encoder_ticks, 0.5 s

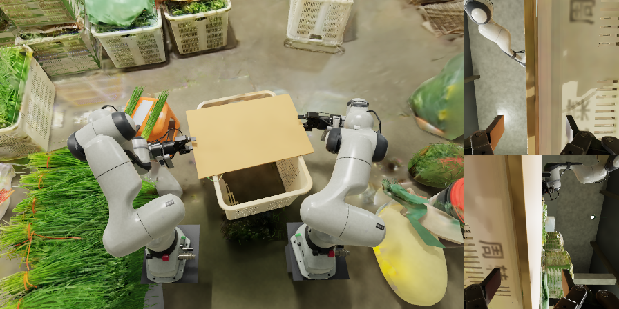R joints -21 84 -12 -59 84 71 125, 629 -329 -4, 10 100 0, 0 0 100, 76. L joints 32 63 -10 -108 -74 96 -102, 505 211 -4, 20 -98 0, 0 0 -100, 76. Camera -197 45 1205, 46 -1 -89, -2 -100 0
1808,3002,1915,1381,3001,2857,3471,76,2413,2764,1939,819,1206,3136,892,76

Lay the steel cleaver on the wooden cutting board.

1811,2996,1912,1372,2998,2861,3465,76,2414,2759,1937,816,1208,3137,893,76
